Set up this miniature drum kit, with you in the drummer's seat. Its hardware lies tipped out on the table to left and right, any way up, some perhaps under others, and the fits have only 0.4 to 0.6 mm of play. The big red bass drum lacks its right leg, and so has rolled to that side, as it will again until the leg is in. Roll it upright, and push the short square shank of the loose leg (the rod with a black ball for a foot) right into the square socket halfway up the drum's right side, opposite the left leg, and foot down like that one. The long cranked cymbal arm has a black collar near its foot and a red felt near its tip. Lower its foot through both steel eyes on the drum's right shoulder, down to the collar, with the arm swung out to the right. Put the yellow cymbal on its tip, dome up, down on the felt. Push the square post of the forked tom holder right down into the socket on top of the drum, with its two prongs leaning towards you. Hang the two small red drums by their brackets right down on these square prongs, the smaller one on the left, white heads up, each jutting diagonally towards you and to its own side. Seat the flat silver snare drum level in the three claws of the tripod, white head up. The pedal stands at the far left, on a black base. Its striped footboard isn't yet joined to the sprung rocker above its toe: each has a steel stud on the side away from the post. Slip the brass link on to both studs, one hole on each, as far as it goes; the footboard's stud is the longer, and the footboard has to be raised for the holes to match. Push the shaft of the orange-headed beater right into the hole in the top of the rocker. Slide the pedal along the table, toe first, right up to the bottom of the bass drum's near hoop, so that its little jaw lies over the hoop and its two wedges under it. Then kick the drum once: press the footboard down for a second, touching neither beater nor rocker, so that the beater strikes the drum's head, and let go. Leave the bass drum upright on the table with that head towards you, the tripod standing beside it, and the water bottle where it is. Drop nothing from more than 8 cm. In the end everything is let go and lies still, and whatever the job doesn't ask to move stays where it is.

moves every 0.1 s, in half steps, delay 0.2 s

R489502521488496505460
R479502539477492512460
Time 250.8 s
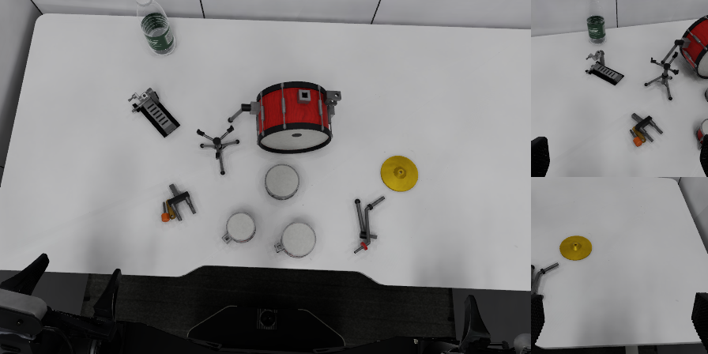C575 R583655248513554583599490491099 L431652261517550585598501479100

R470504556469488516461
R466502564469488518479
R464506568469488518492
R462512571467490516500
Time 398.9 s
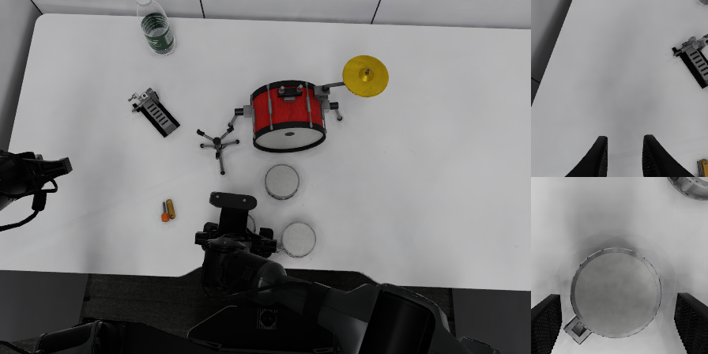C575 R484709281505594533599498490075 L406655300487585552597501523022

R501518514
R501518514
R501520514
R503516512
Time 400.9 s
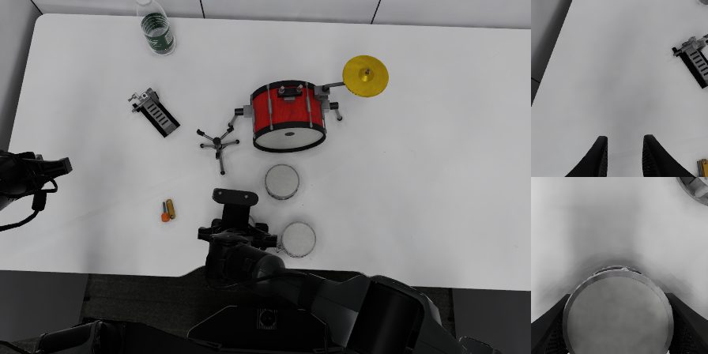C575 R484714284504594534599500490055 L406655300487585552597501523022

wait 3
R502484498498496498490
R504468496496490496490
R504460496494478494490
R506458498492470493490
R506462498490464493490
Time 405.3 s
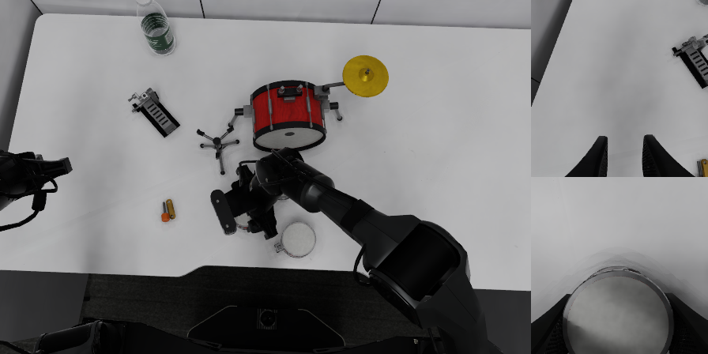C575 R486712290472595485459502591055 L406655300487585552597501523022

R486506501
R486500501
R486498501
R486498501
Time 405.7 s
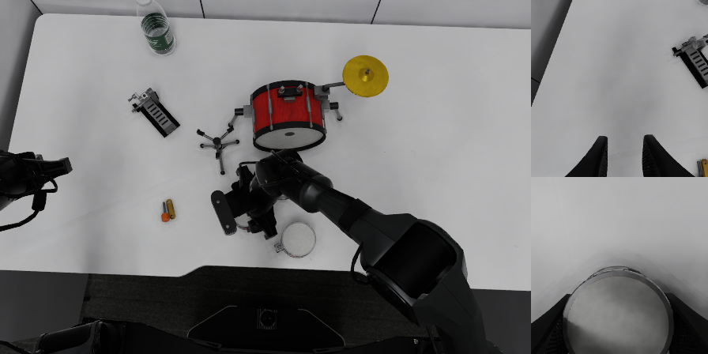C575 R486714290472595485459502591055 L406655300487585552597501523022

R486498501
R486496501
R488498501
R492498501
R494498500
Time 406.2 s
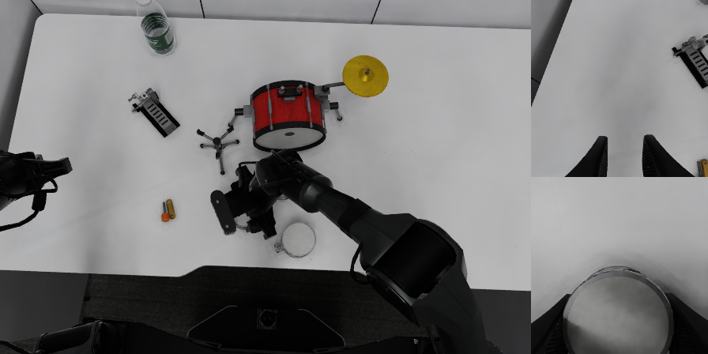C575 R486714290471594485459502591055 L406655300487585552597501523022

R496498500
hold
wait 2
R500498502500500502516
R500498500500500502516
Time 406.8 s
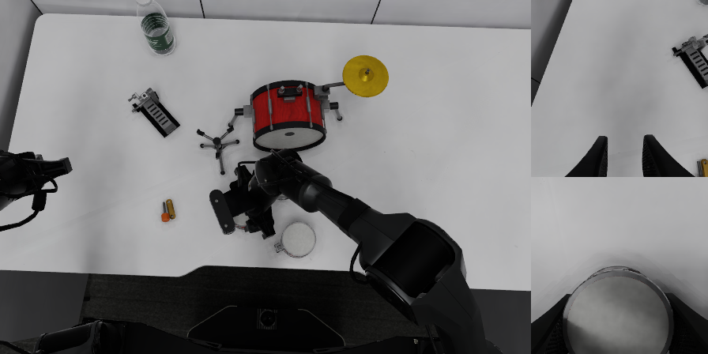C575 R485714290470594485459501591055 L406655300487585552597501523022

R500498500500500500513
hold
hold
hold
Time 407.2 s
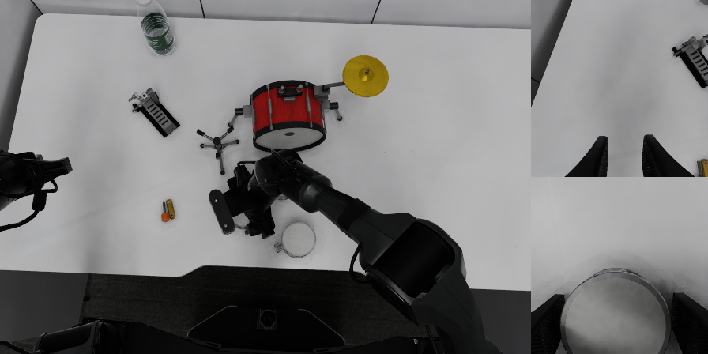C575 R484714290469594485459501591070 L406655300487585552597501523022

hold
R510476501
R520452505
R530436502500506498500
R540432499498512498500
R555448486498524498516
R569462476496530496516
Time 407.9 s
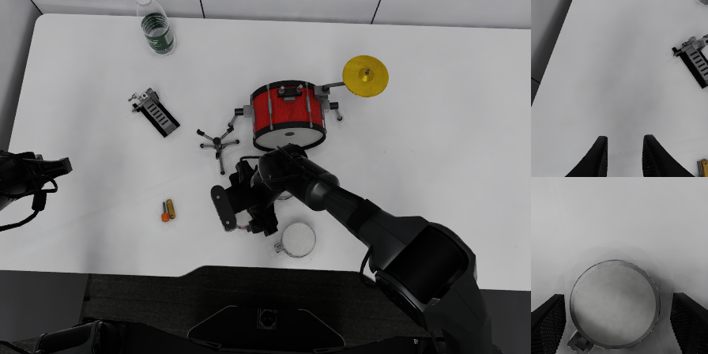C575 R486707291468594487460499592070 L406655300487585552597501523022

R576476467498538498508
R578480467500544500500
R553488481502532500500
R549492479502530502500
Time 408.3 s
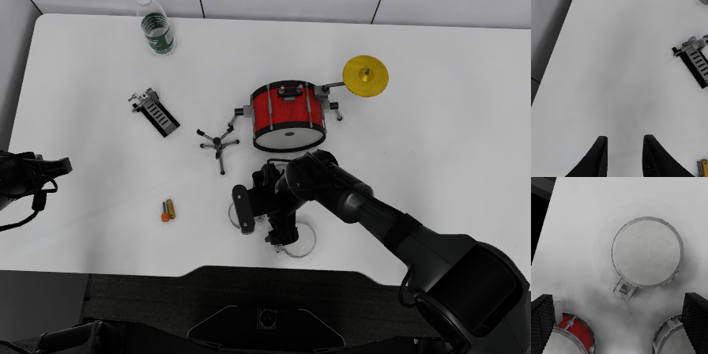C575 R497700287468594490476502597085 L406655300487585552597501523022

R551494477502530502500
R554496474502530502500
R545496479500528502500
R535498482500524502500
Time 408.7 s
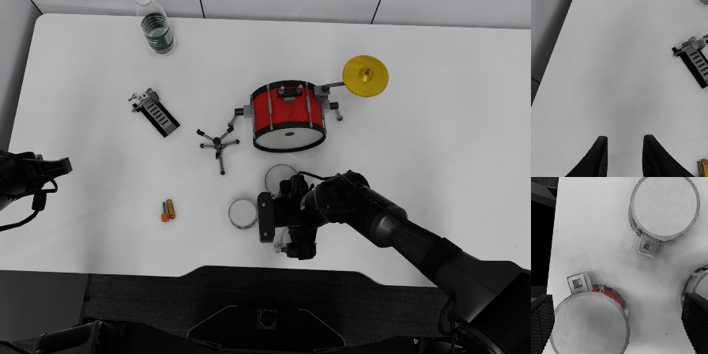C575 R506699282467594496493501600085 L406655300487585552597501523022

R529498486500520502500
R523500488500516502500
R519500491502514502500
R517500491502512502500
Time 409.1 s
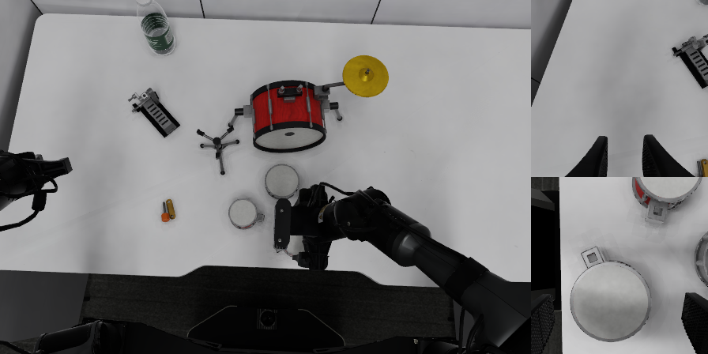C575 R512699279467594500504501600085 L406655300487585552597501523022

R517498491500512502500
R518498493500510502500
R516500493500510502500
R512500495500508502500
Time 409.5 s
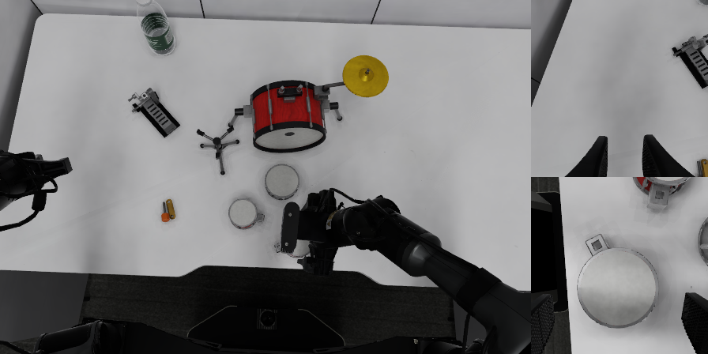C575 R515699277467594503510501600085 L406655300487585552597501523022

R506500498500506502500
hold
hold
hold
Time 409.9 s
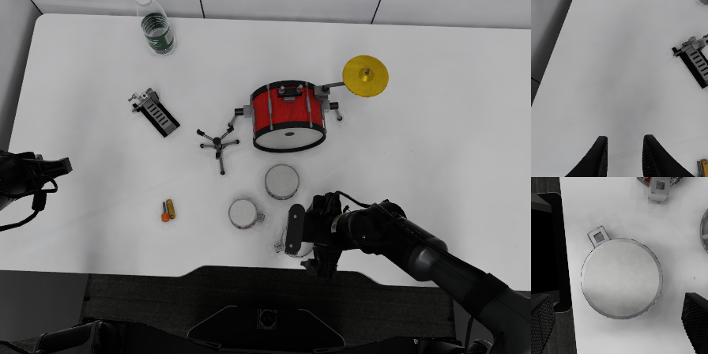C575 R516699276467594503512501599085 L406655300487585552597501523022

R496514502
R490530503
R486542503
R486546501500502498500
R490536499
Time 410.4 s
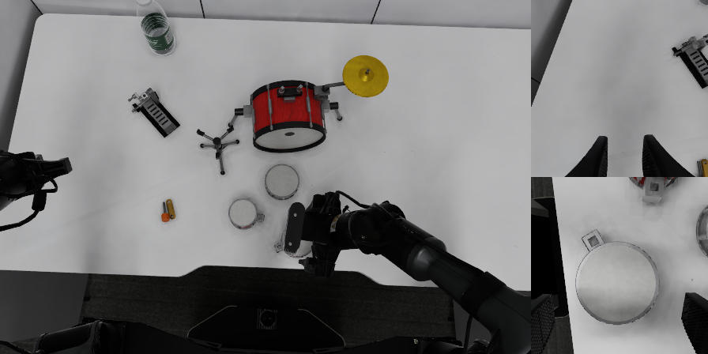C575 R516700277466594505515500599085 L406655300487585552597501523022

R490530499
R492528497
R492528497
R494526494
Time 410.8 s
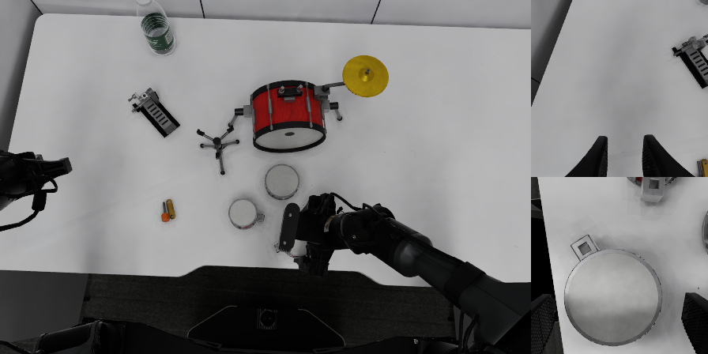C575 R514705278466594506517500599085 L406655300487585552597501523022

R494524494
R494524494
R494526494
R496520494
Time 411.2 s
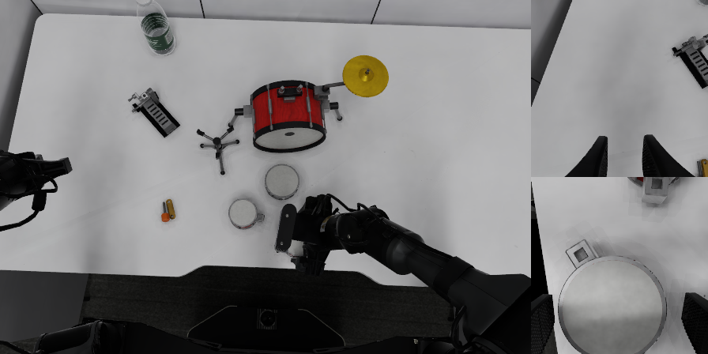C575 R513708278466594506517500599085 L406655300487585552597501523022

R498514494
R500510494
R500510494
R500510494
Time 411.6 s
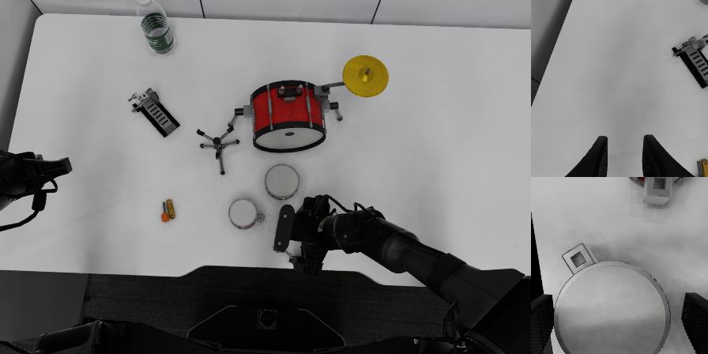C575 R512710278466594506517500599085 L406655300487585552597501523022

R502508494
R502504496
hold
hold
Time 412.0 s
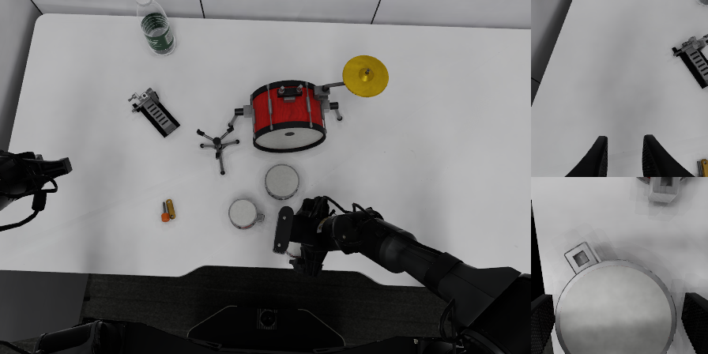C575 R512711277466594505516500599085 L406655300487585552597501523022

hold
R500500500502500500460
R500500500502500500460
R500500500500500500460
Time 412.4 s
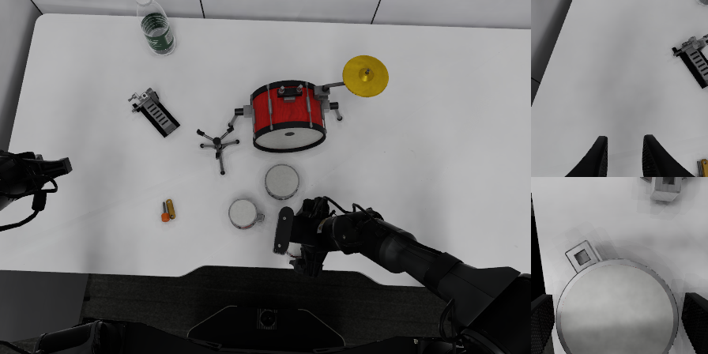C575 R512711277466594505516500599078 L406655300487585552597501523022

R500500500500500500460
R500500500500500500460
R500500500500500500460
hold
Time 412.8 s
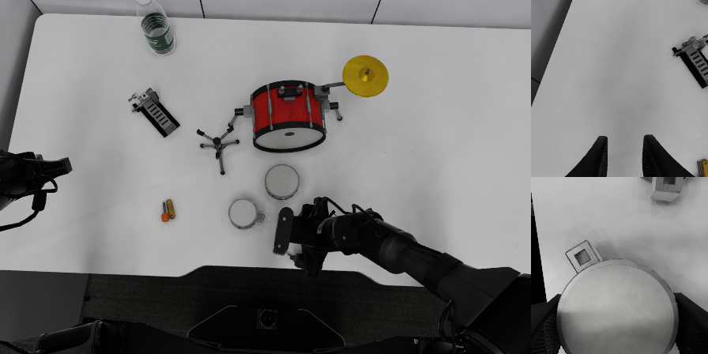C575 R512711277466594505516500599067 L406655300487585552597501523022

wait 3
R500478506500504500490 L507520520500508506540
R499456510500506500490 L517540541503516514540
R499444512500508502490 L519548551505520518538
R492430529502512504490 L528554554505522518519
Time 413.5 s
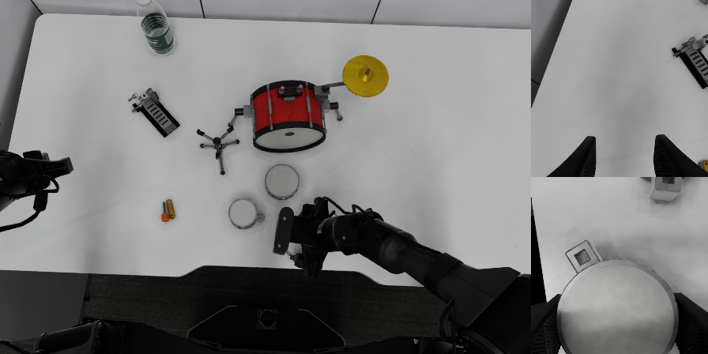C575 R513711277467594506517500599067 L407656301487584553598503520047

R489424545504518506490 L536554554507526518507
R489430545504520504490 L535546546507522514500
R494430555504524504490 L541542539507524512500
R496428560506528506490 L548542535507526510500
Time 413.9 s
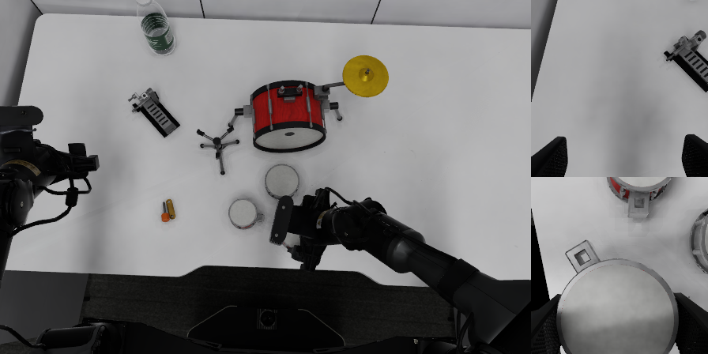C575 R511702281466594508523500597067 L412664309486581557599512507075

R496428562506530506490 L550542533505526510500
R500424564508532505490 L558544526505528508500
R502420566508534505490 L564544522506530506500
R506424560508530505490 L561540518504528504500
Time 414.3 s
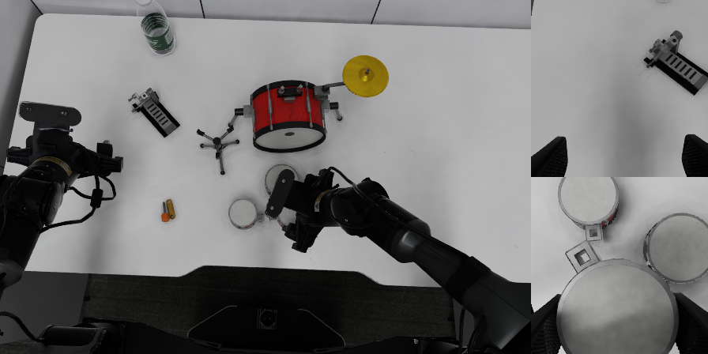C575 R509693290466593515537499593067 L419671314490579561598518493075

R510422559508532505490 L567540512504530502500
R514418561510534505490 L573542507504532502500
R516424555510530505490 L566538504504528500500
R519422553510532505490 L570538497502528500500
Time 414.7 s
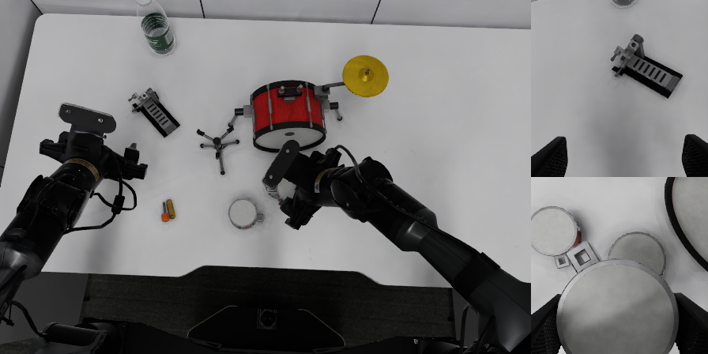C575 R509684299468592523553497585067 L429677317499577564595521477075

R522418555510532505490 L576540491502532498500
R521424549510530505490 L567536490500528498500
R523426549512532507490 L569538484500530496500
R527428550512534507490 L573538477498532496500
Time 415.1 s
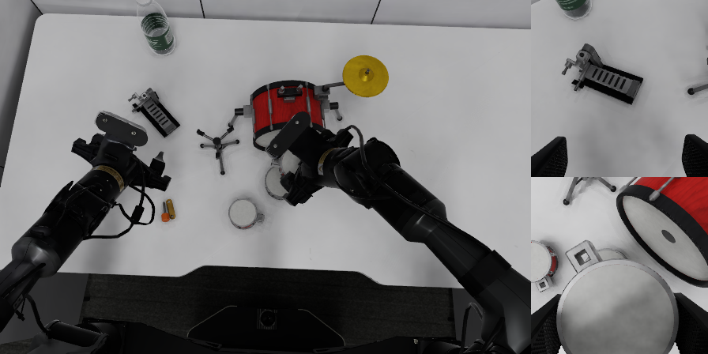C575 R511674307471590532566495575067 L440683316510575565590521462075

R525432546512530507490 L569536476498530496500
R525440552510532505490 L568536470496530496500
R526450556510532505490 L570538463495530492500
R523460553508532505490 L564534464495528492500
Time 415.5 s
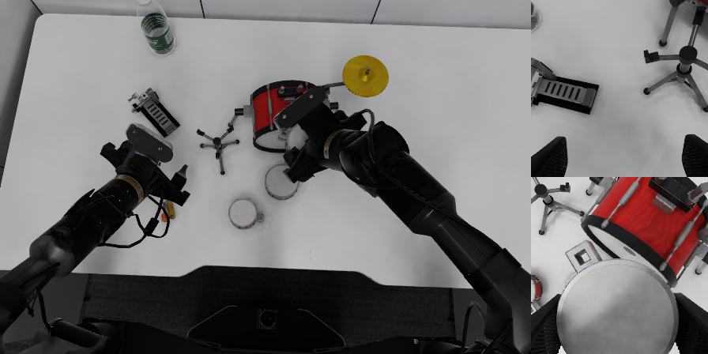C575 R514666314474588540578494563067 L451688313522575562583520447075

R524474555508532503490 L563534458493530492500
R524480557508532503490 L567534452492532493500
R522482555508528503490 L561532450490530493500
R521486549508524503490 L559534444490530493500
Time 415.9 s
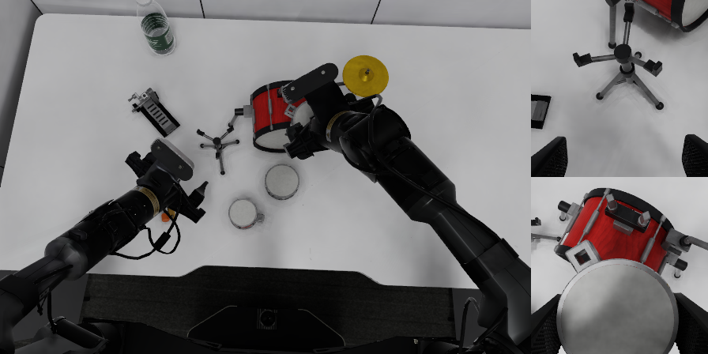C575 R516663321480586547587494549067 L461693307534575557574516435075

R519490541506520504490 L554532440490528493500
R516492537506518504490 L550530443490526493500
R512486529508512503490 L535522460492518495500
R510484523508508501490 L530520464494516496500
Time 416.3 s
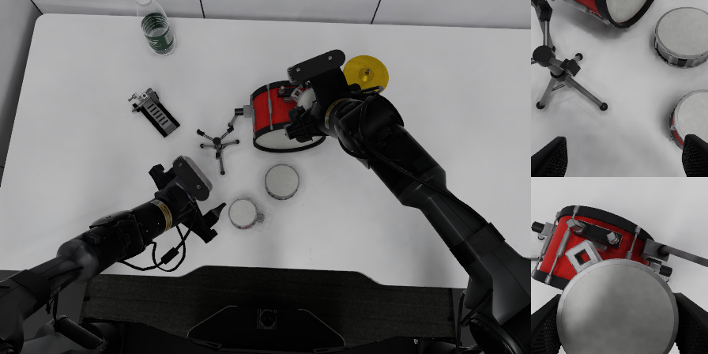C575 R518664327485585550592495538067 L470698299545576547563509423075

R505482520508504501490 L526518464494514496500
R503484520508504503490 L524518464492514497500
R503484520508504503490 L520516469494512496500
R505482520508504503490 L516514473494510498500
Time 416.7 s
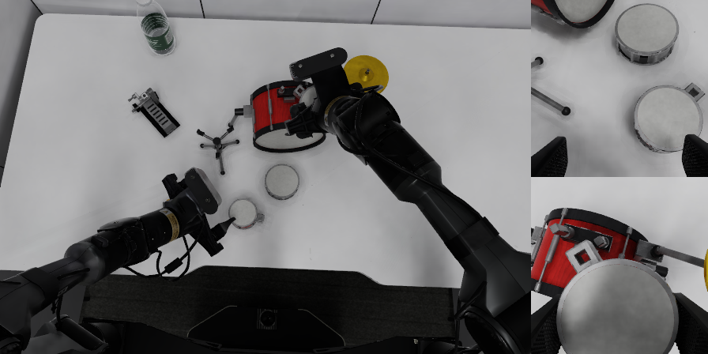C575 R519666329487586550594494534067 L475700293551576540556506418075

R505482518508502501490 L514514475494510498500
R505482516508502501490 L513512477494508498500
R505482516508502501490 L512514475494508498500
R505484516508502501490 L512514475494508498500
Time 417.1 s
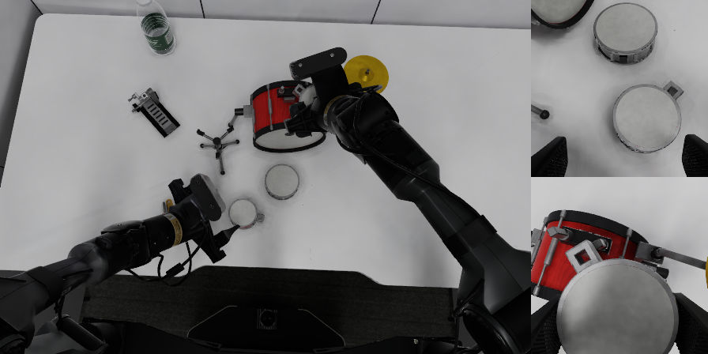C575 R519666330487585550594495534067 L477701290554576536552503415075

R505484516508502501490 L511512479496506500500
R505486514506502502490 L507510486
R505488512 L505508490
R505488510 L502508494
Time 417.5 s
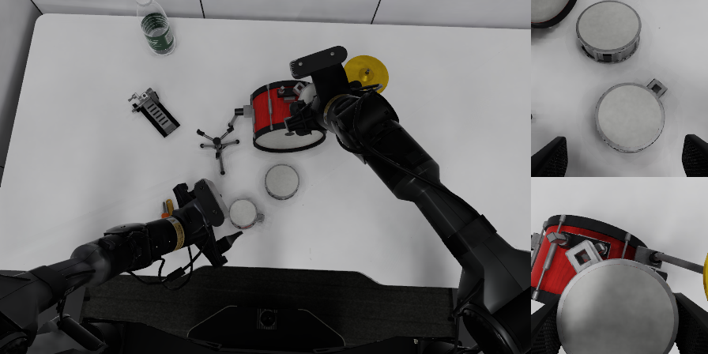C575 R519666330486584552594495534067 L479702288556576533549502413075

R503488508 L500508494
R503488508 L500508494
R500490506 L500508494
R500492504 L502506494
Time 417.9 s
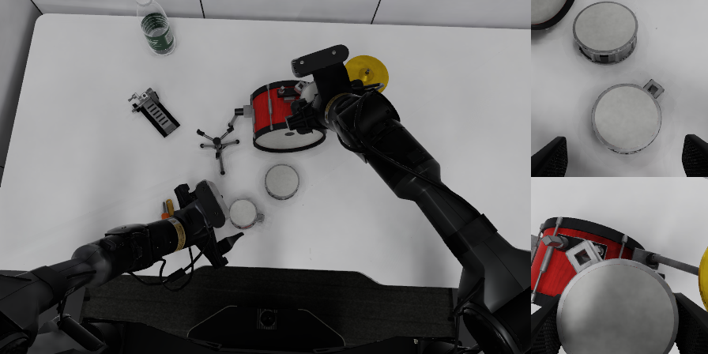C575 R519666331487584552594494533067 L479702287556576533549502413075

R500496502 L502504496
hold
hold
hold
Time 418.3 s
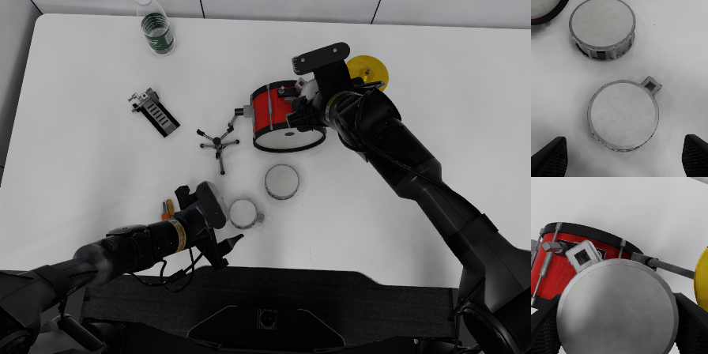C575 R519665332487584553594494533067 L479703287556577532549501413075

hold
R502500500
R504504500502502500490
R504504500
R504508500
R502508498
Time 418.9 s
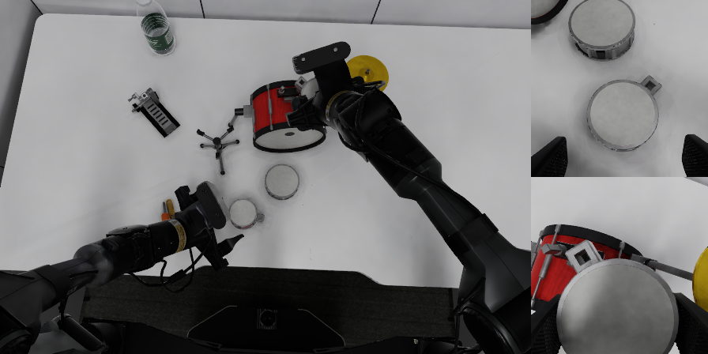C575 R520665332487583554595494532067 L479703287556577532549501413075

R502510496
R502510496
R502512496
R502510496
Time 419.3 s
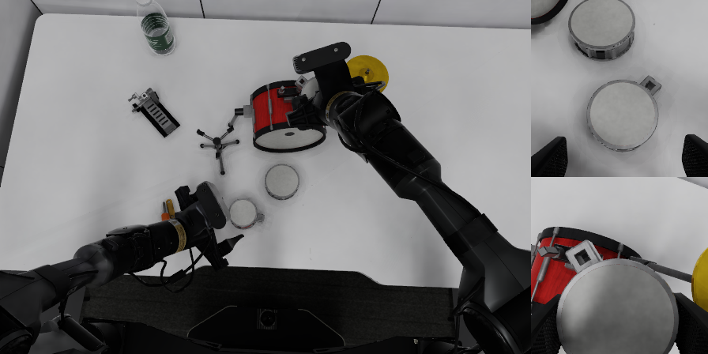C575 R520665333487582555595494532067 L479703287556577532549501413075

R502510496
R502510496
R504508496
R502508496
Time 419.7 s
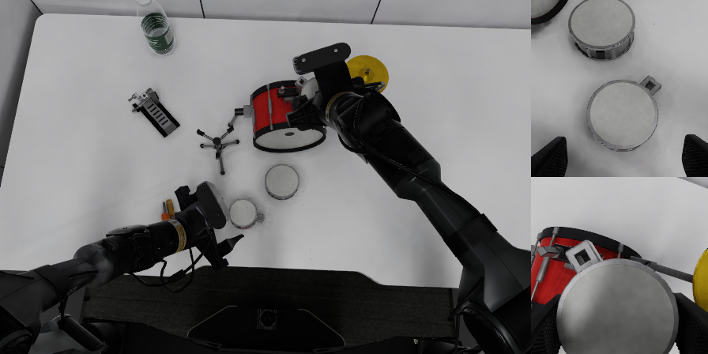C575 R520665333487582555595494532067 L479703287556577532549501413075

R502506498
R502506496
R502506496
R502504498
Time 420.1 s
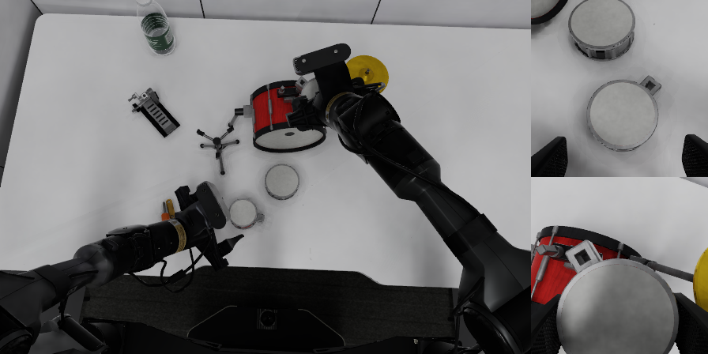C575 R520666333487582555595494532067 L479703287556577532549501413075

R502504498
R502504498
R502504498
R502504498
R502504498
R502504498
R502504498
R502504498
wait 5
R502500496496500496490
R501498492494498496490
R500496494
R498496498
R496498500
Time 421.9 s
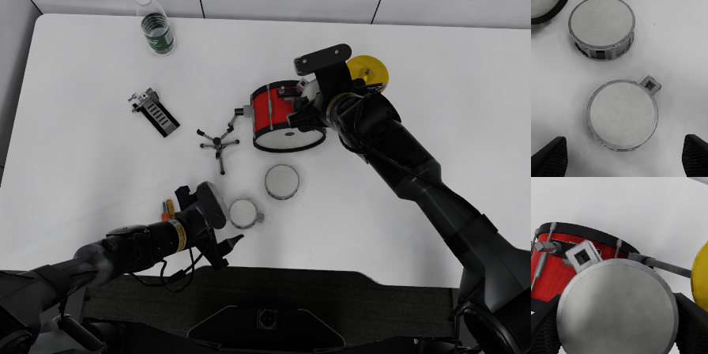C575 R520666332488583554595494532067 L479703287556577532549501413075

R496498500
R496496502
R496498502
R496498502
R496498502
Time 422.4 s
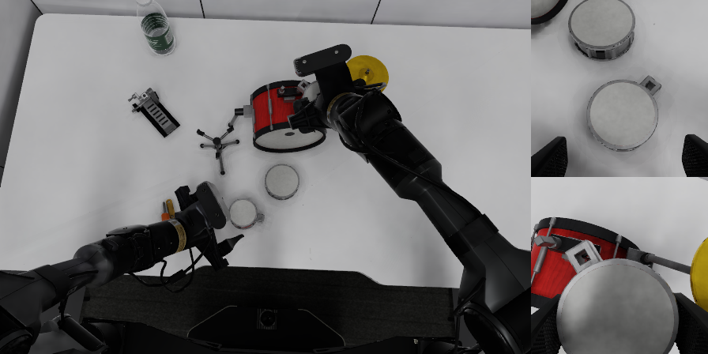C575 R521666331488584553594493532067 L479703287556577532549501413075

R496498502
R496498502
R496498502
R496498502
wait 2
R498494500
R500488498
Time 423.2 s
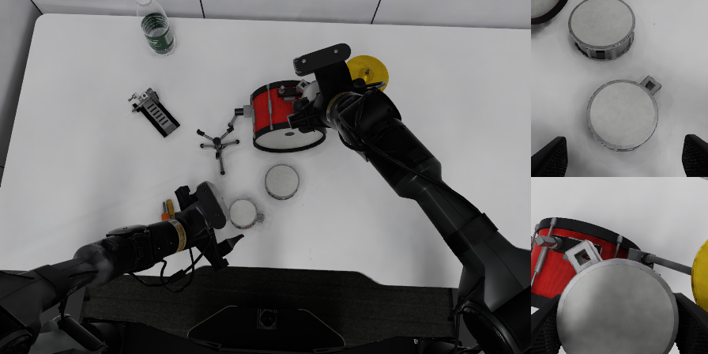C575 R520666331488584552594494532067 L479703287556577532549501413075

R500490500502502500490
R498494504
R498494504
R500494504
R500496504
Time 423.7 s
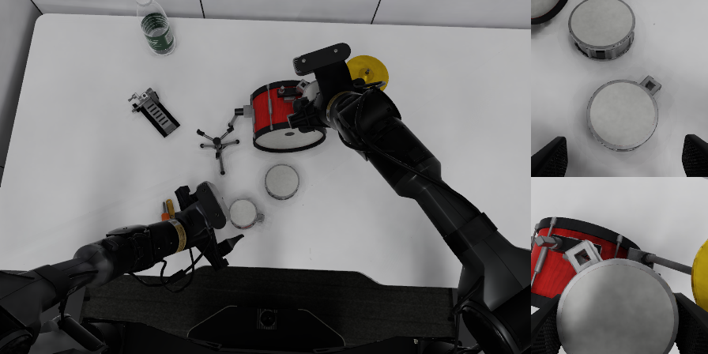C575 R520666331488585552594494532067 L479703287556577532549501413075

R500498504
R500500506
R500502506
R500502506
R500504506
R500504506
R500504506
R500504506
R500504506
R500504504
R502504502
R502504500
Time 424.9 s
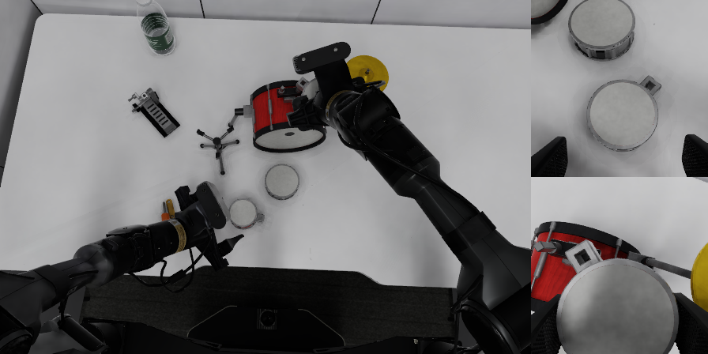C575 R520666332488584553595494532067 L479703287556577532549501413075

R502504498
R500504498
R500504498
R502504498
